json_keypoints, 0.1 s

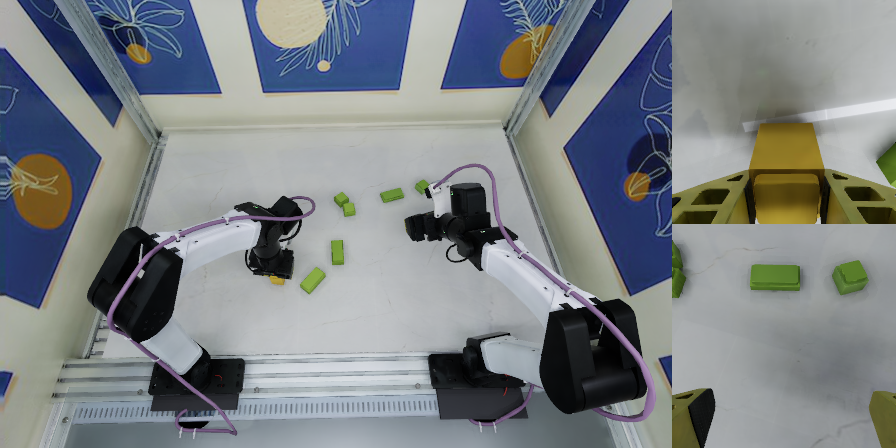R 339 -232 111, 67 20 -71, 28 -96 0, 82. L 231 144 35, -1 0 -100, -17 -98 0, 30. Camera -112 -6 851, 51 0 -86, -2 -100 -1
{"right": {"points": [258.4, -256.5, 196.3, 325.0, -183.3, 111.3, 353.8, -281.2, 110.8]}, "left": {"points": [231.6, 144.0, 154.9, 226.3, 120.0, 34.9, 235.0, 168.9, 35.0]}}

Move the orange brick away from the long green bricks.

{"right": {"points": [258.4, -256.3, 196.2, 325.0, -182.9, 111.3, 353.9, -281.3, 110.8]}, "left": {"points": [228.9, 140.5, 185.5, 224.1, 122.6, 65.5, 231.5, 159.8, 65.6]}}
